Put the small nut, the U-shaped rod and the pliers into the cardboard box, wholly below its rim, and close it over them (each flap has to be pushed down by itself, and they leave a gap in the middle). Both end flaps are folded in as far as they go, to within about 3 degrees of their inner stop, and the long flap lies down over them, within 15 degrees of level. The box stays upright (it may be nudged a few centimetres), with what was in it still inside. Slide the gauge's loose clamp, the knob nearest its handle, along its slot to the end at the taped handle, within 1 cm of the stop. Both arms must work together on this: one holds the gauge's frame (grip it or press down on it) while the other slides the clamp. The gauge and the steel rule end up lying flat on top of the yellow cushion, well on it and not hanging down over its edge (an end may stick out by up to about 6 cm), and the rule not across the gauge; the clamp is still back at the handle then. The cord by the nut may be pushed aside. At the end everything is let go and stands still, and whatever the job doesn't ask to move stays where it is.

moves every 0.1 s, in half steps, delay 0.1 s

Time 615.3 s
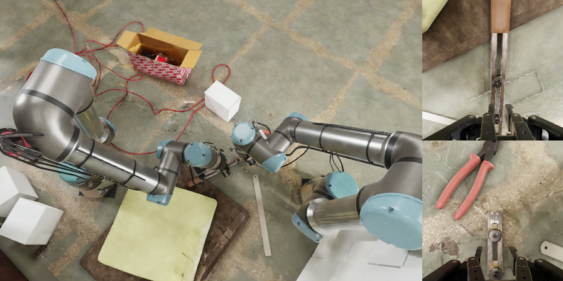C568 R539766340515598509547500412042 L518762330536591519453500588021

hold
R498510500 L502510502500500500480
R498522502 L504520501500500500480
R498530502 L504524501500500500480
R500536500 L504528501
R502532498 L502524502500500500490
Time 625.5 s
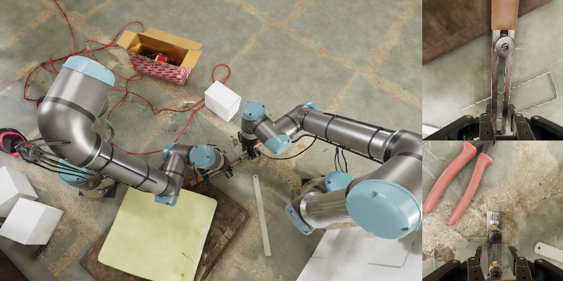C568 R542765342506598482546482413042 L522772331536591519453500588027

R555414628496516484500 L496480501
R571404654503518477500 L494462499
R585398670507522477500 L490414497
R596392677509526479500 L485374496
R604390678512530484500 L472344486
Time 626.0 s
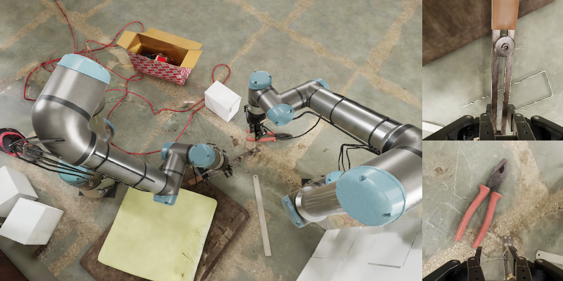C568 R550752361510597478537476410042 L521768332535592519453500588027

R612388675513534492500 L458328475
R618386672514536496500 L435342452500488498490
R624386669514538500500 L416360433500476498490
R625386667512538502500 L391396406500464498490
R627386667513538504500 L368428385500454498490
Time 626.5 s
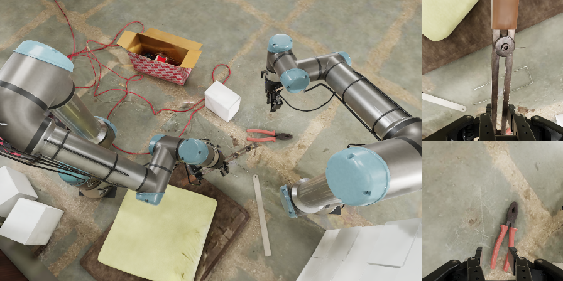C568 R566736387511598482520481404042 L514745326535592520450500586027

R627386667513538504500 L351456369500448498490
R627386667515538504500 L342474360502446498490
R627386665515538504500 L337486354502444498490
R627386665515538504500 L333492353502444498490
R627386665515538504500 L333494353502444498490
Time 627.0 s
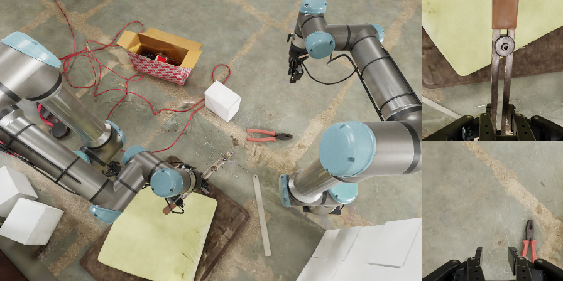C568 R585719412506599488501488401042 L492738306528592529429500570027

R629386664513538504500 L331496353502446498490
R629386666513538504500 L333496353500446500490
R627386667513538504500 L335494353500446500490
R620394655513536504500 L351508367500448498490
R612400646512534502500 L367522381500450498490
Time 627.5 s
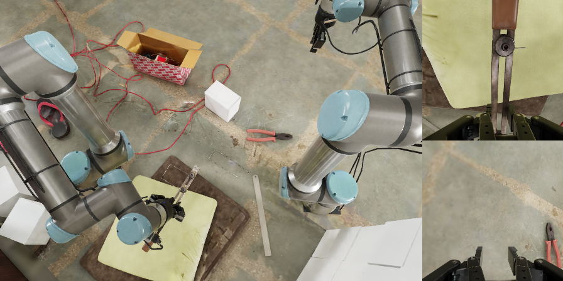C568 R604701437502600494481494402042 L467738283519591536412500548027

R593418621510528503500 L395550407502462498490
R578432601508522503500 L420576428500474500490
R556452573506516501500 L447584453500486500490
R542464555504512501500 L468588472500492500490
R527478535502508502500 L482574486
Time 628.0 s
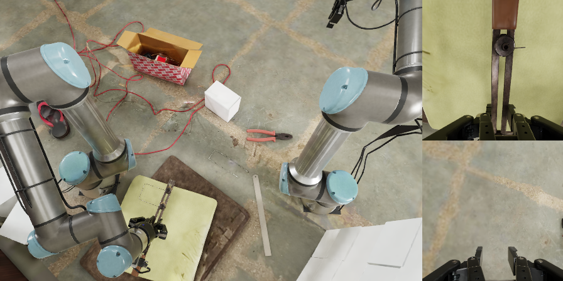C568 R618689455500600499468499405042 L452746270513591539405500531027

R515488522 L491560493
R508494513 L496540499
R503498508 L498524498
R503500504 L498514500
L498506500
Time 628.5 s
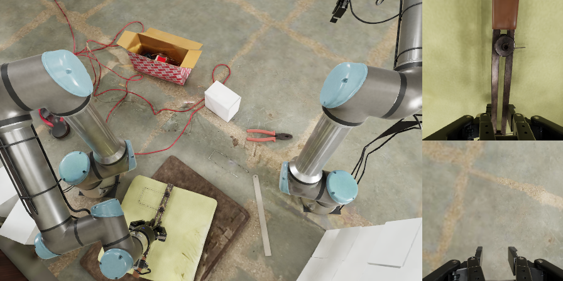C568 R620687458500600500465500406042 L451754268512591539405500530027

hold
hold
hold
hold
L500500498500500500514
L500500498500500500512
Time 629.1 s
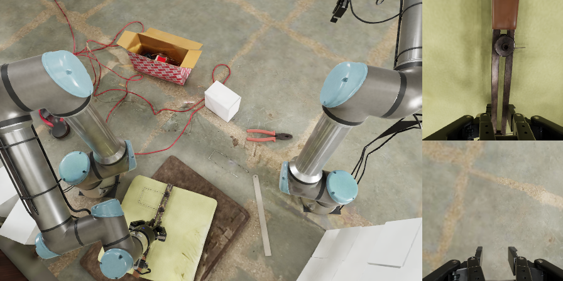C568 R621687458500600500465500406042 L450755268512591539404500530027

L500500500500500500512
L500500500500500500512
L500480500500500500511
L500462500
L504428499
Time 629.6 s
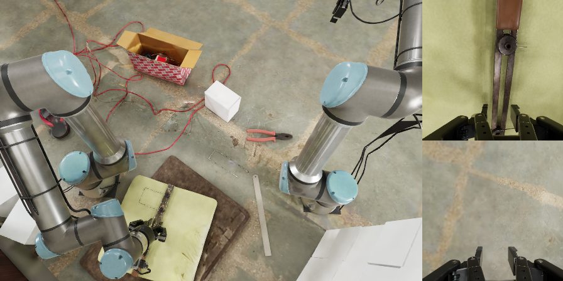C568 R621687458500600500465499406042 L450755268512591539404500530038

L510402501
L529400504498498500500
L545406508494496501500
L582434513490490501500
L614462519484486502500
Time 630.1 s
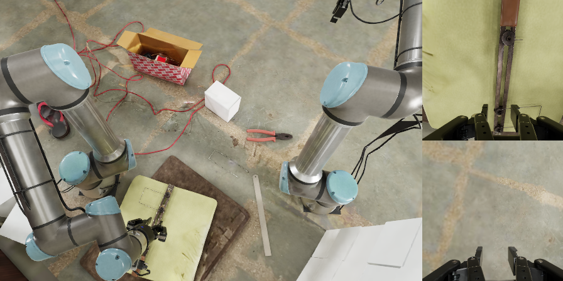C568 R621687458500600500465500406042 L453742269512592538404500529039

L651488524480482501500
L679508528476478501500
L696520532474476501500
L708528535474474501500
L713532536472474502500
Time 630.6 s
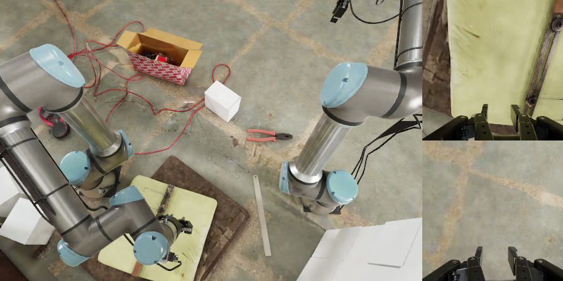C568 R621687458500600500465500406042 L475740272507595529402502519039

L717534538472474502500
L717534538472474502500
L719534539472474502500
L719534539472474502500
L719536537472474504500
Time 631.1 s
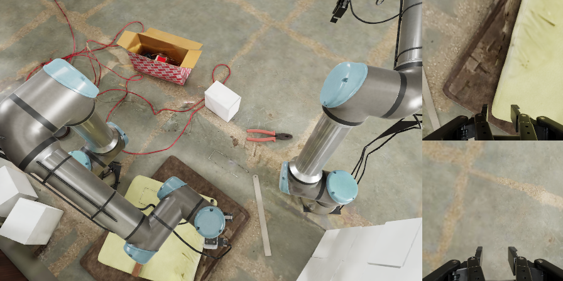C568 R621687458500600500465500406042 L507745276503599516400502505039

L714546534472474504500
L710556528474474503500
L686568521480480503500
L665578514486486500500
L630576507492492499500
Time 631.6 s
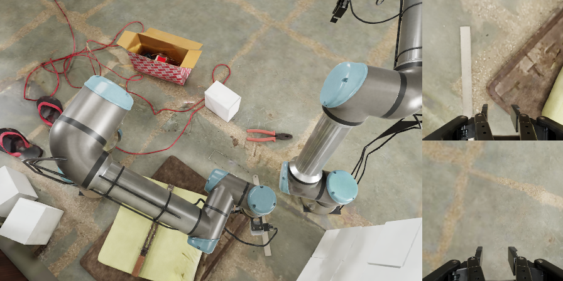C568 R621687458500600500465500406042 L538752280500600503400500492039

L601570501
L570556499
L550544497
L530530498
L518518500
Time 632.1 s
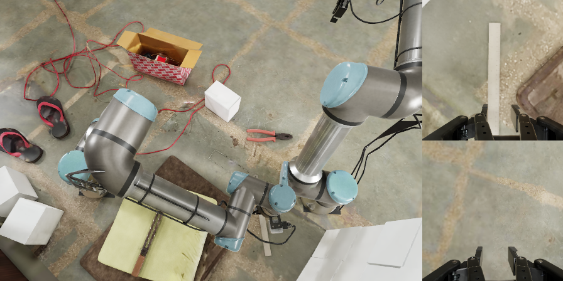C568 R621687458500600500465500406042 L553761280501600500401501489039

L510510501
L506506501
L504504501
hold
hold
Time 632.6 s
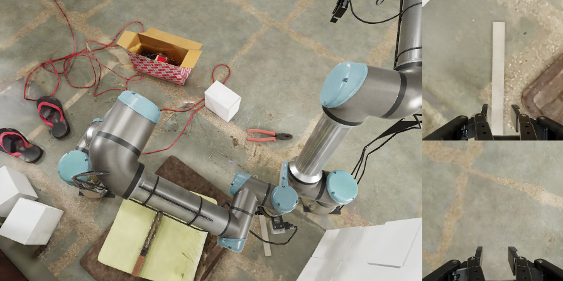C568 R621687458500600500465500406042 L555763280501600500401501489039

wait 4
L498514500
L498528500
L498540500
L496550501
L498548500
L498544500
L498538500
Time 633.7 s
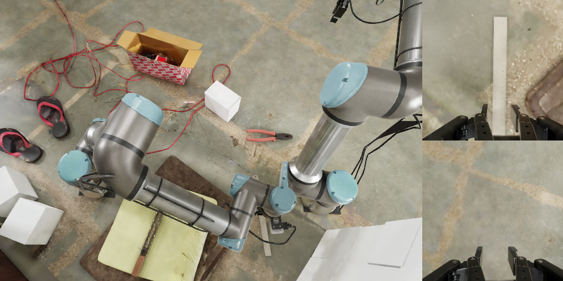C568 R621687458500600500465500406042 L555768281501600500401501489039

L498532500
L498526500
L498522500
L498518500
L498514500
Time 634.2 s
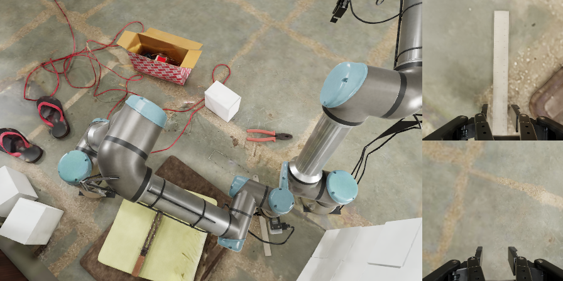C568 R621687458500600500465500406042 L555773280501600500401501489039

L496510501
L496506501
L496504501
L498504500
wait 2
L498500500500502502462
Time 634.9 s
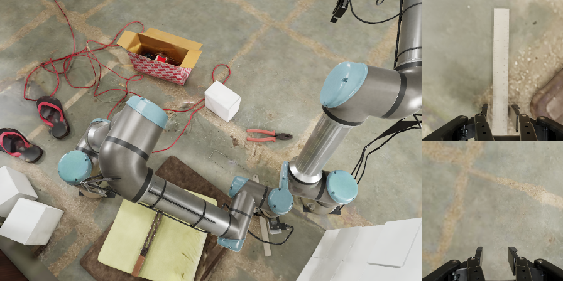C568 R621687458500600500465500406042 L555774281501600500401501489039

L498498498500502502462
L498498500500502502462
hold
L502496500500500500472
L502498500500500500477
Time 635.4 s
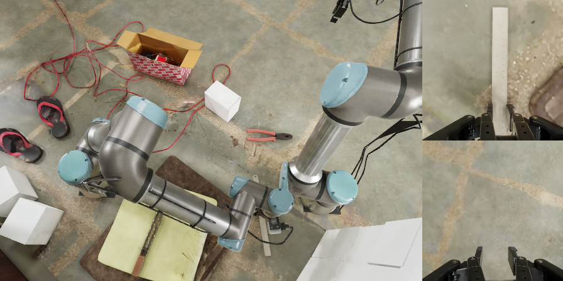C568 R621687458500600500465500406042 L554774281500600500401500490024

L502498500500500498477
L502498500500500498477
hold
hold
hold
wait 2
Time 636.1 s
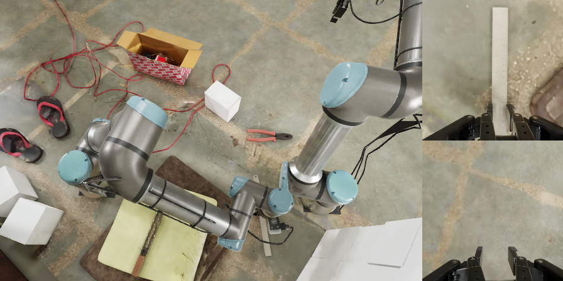C568 R621687458500600500465500406042 L555774281500600500401500490024

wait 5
L492482501
L484464502
L466422505
L449386509
L424356508
L404336505
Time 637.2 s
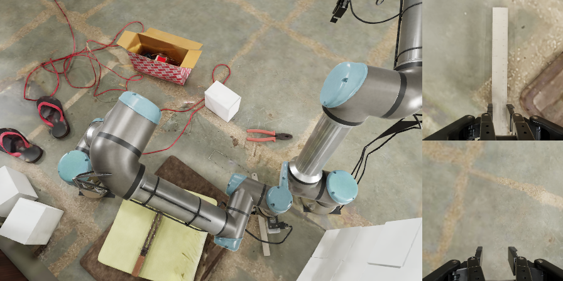C568 R621687458500600500465500406042 L551766281501600500400501490024

L376346494500506502490
L352360483500512502490
L328396467500520500490
L308426453500526500490
L297454442500532500490
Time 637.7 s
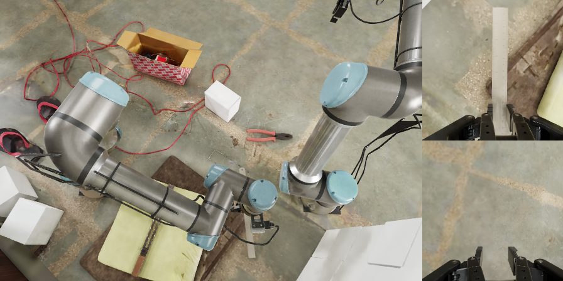C568 R621687458500600500465500406042 L532744279500600500400500494024

L290474437500534500490
L287486434500534500490
L285494432500534500490
L287498432500534500490
L289500431500534500490
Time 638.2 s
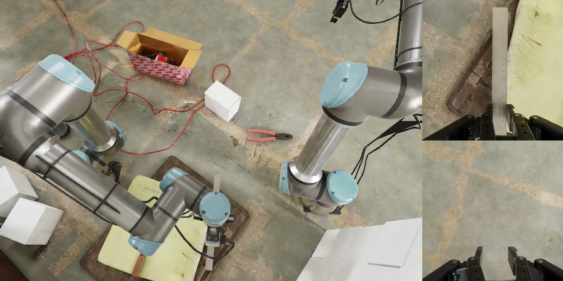C568 R621687458500600500465500406042 L501739269500600500401500511024

L310514439500532500490
L329528446500532500490
L367556457500524500490
L397580467500516500490
L433588479500508500490
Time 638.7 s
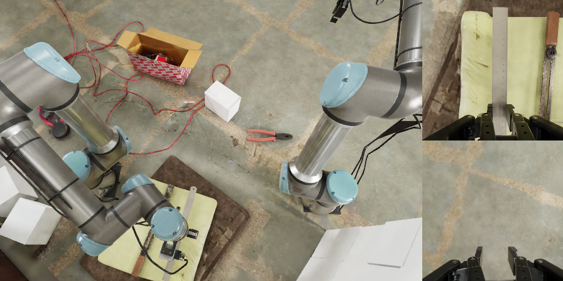C568 R621687458500600500465500406042 L474742260500600500404500527024

L458590487
L477576495
L490564497
L496544499
L498528500
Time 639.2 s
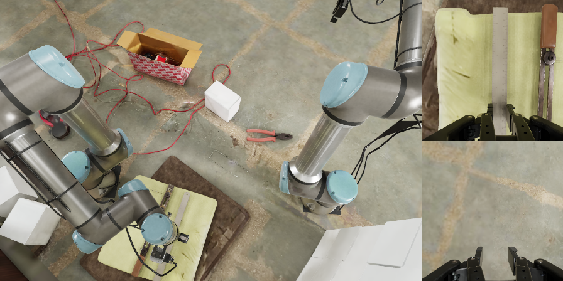C568 R621687458500600500465500406042 L467754258500600500405500530024

L498516500
L500508500
L500504500
hold
hold
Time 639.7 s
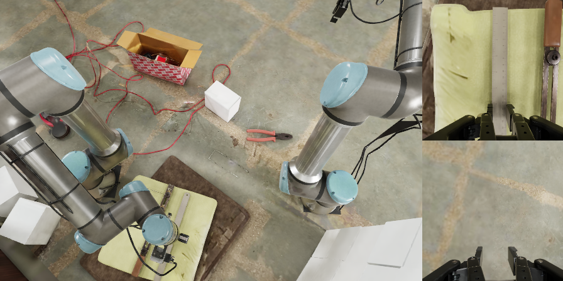C568 R621687458500600500465500406042 L467756258500600500405500530024

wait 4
L500500500500500500514
L500500500500500500513
L500500500500500500513
L500500500500500500513
L500482500500500500511
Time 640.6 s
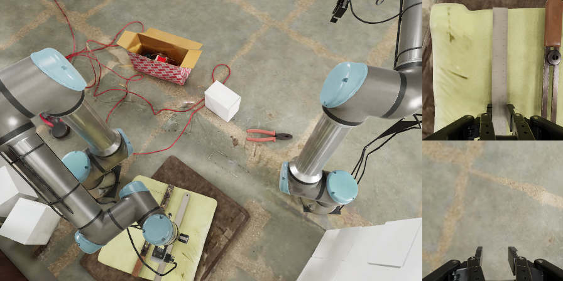C568 R621687458500600500465500406042 L467756258500600500405500530031

L500462500
L501426504
L505396507
L512392529500504500500
L521398548
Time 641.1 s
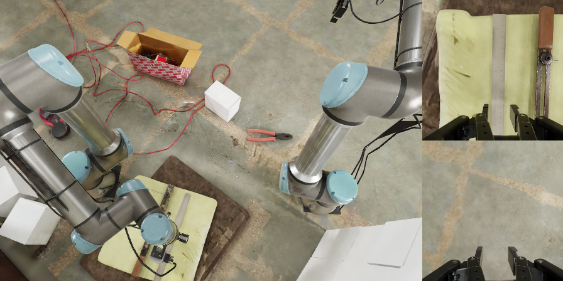C568 R621687458500600500465500406042 L467749259500600500404500530036

L536424586500510500500
L548448617500514500500
L563470651500516500500
L572484674500518500500
L578492691500520500500
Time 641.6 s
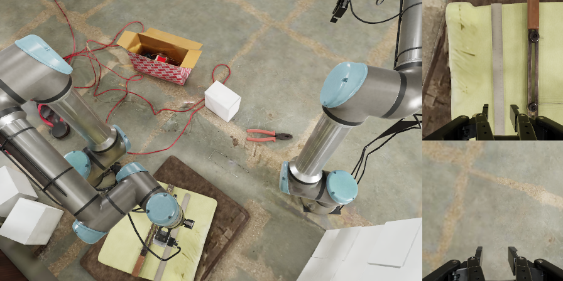C568 R621687458500600500465500406042 L473739272500600501406500535036

L581496699498520500500
L584500705500522500500
L584500707500522500500
L584502707500522500500
L584502709500522500500
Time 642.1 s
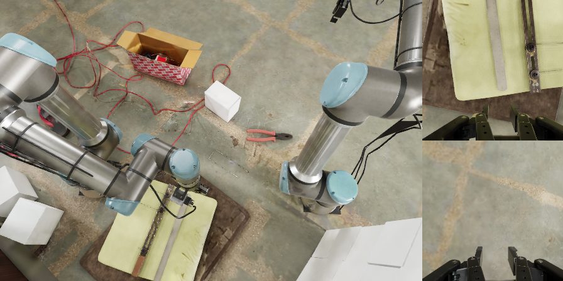C568 R621687458500600500465500406042 L485739302500600500410500544036

L584506707500522500500
L584510705500522500500
L574526680500520498500
L564540659500518498500
L546554617500512498500
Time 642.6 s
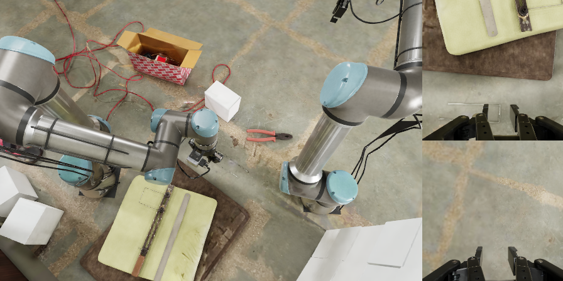C568 R621687458500600500465500406042 L498740331500600500416499554036

L533562582500508500500
L521558550
L512550529
L506534515
L501522508
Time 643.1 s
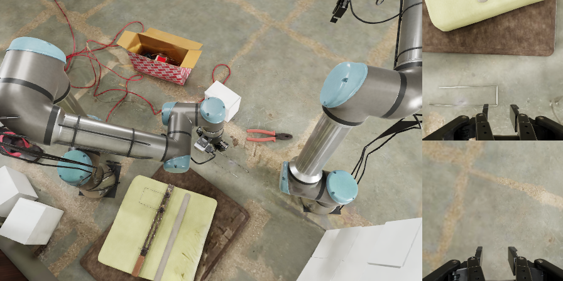C568 R621687458500600500465500406042 L503748344500600500418500558036

L501512504
L500506502
hold
hold
hold
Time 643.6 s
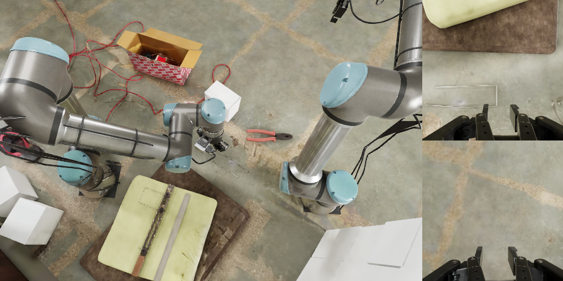C568 R621687458500600500465500406042 L503750344500600500418500558036

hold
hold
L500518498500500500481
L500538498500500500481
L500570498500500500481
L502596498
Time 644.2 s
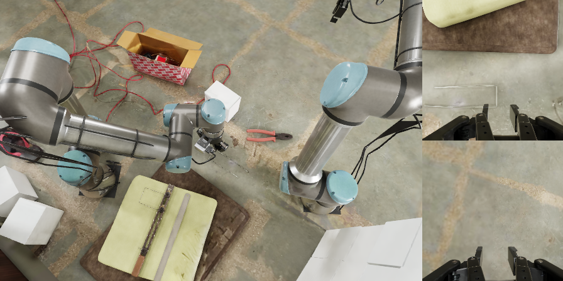C568 R621687458500600500465500406042 L503752344500600500418500558031

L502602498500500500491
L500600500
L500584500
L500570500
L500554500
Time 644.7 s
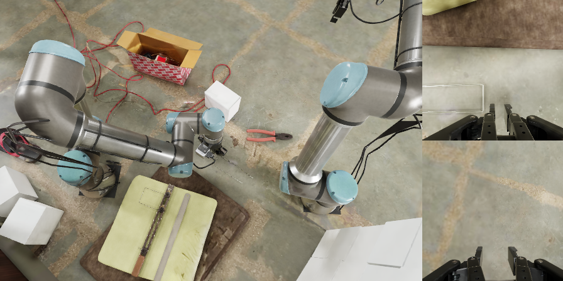C568 R621687458500600500465500406042 L503766344500600500418500558017

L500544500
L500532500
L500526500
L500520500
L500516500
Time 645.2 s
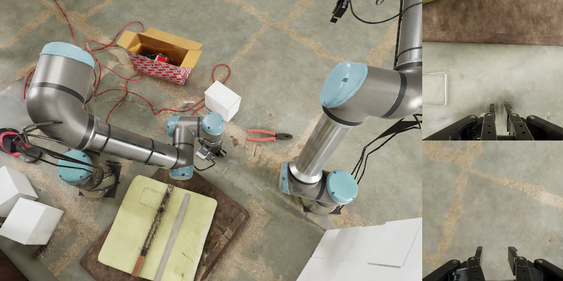C568 R621687458500600500465500406042 L503772344500600500418500558017

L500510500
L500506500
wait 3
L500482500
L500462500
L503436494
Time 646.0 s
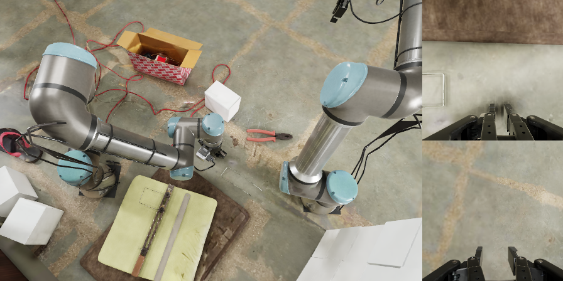C568 R621687458500600500465500406042 L503774344500600500418499558017

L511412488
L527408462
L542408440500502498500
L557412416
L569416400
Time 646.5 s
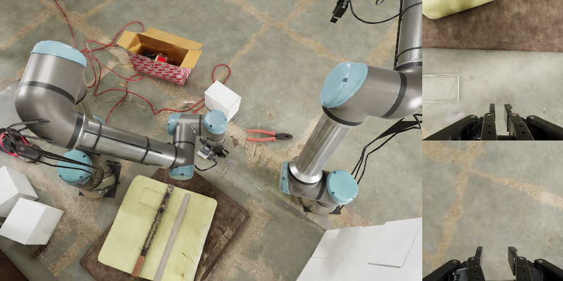C568 R621687458500600500465500406042 L505763341499600500419499558017

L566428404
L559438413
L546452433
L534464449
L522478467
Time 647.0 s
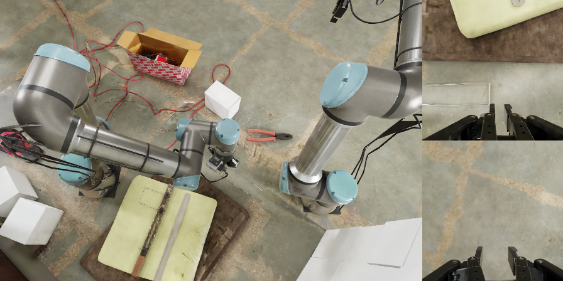C568 R621687458500600500465500406042 L514753328500600500419500559017

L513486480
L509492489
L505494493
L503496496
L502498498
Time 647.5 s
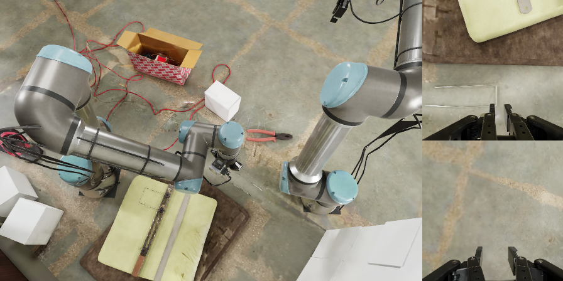C568 R621687458500600500465500406042 L516751325500600500419500559017

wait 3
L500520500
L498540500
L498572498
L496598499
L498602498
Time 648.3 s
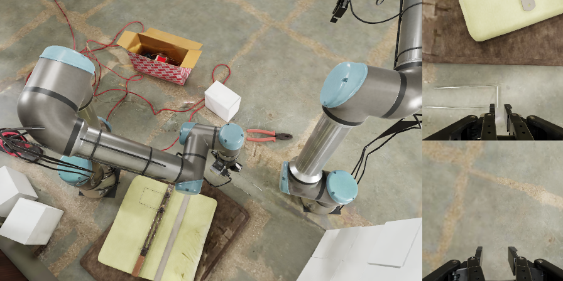C568 R621687458500600500465500406042 L517754324500600500419500559017

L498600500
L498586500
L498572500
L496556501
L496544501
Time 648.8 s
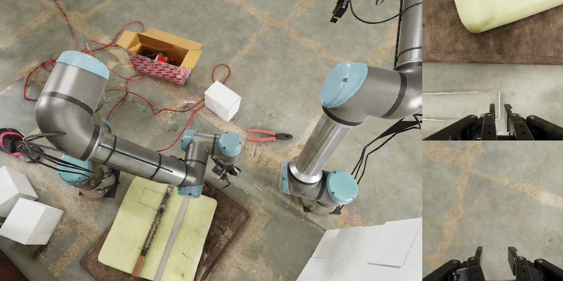C568 R621687458500600500465500406042 L517768324500600500419500559017

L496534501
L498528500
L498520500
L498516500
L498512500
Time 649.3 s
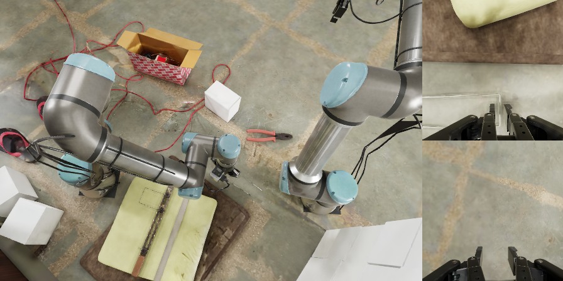C568 R621687458500600500465500406042 L516773324500600500419500559017

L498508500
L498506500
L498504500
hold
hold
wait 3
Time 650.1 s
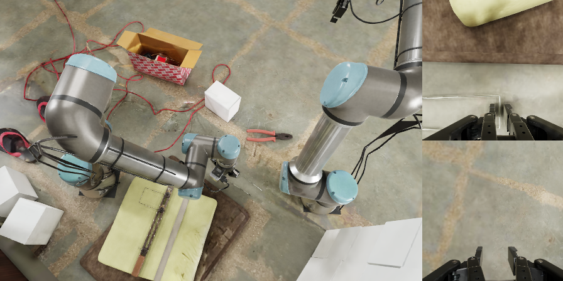C568 R621687458500600500465500406042 L516774324500600500419500559017

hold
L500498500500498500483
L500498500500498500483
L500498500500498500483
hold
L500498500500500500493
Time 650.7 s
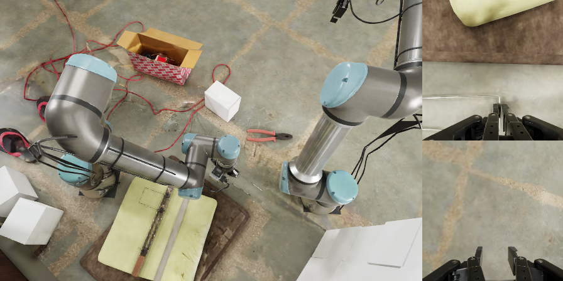C568 R621687458500600500465500406042 L516774324500600500419500558005

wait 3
L502480500
L502462500
L502416500
L502376500
L500336500
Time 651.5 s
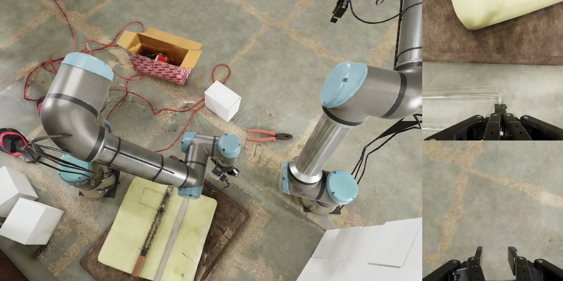C568 R621687458500600500465500406042 L516770324500600500419500558003

L498308502
L487294510
L476286517
L452302537
L432318553500498502497
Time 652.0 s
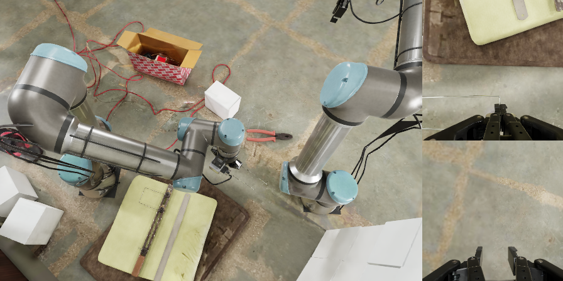C568 R621687458500600500465500406042 L515742325500600500419500558003

L401352578501494504497
L378380595503490506497
L354418614503488506497
L339446624503488508497
L328472634503488508497
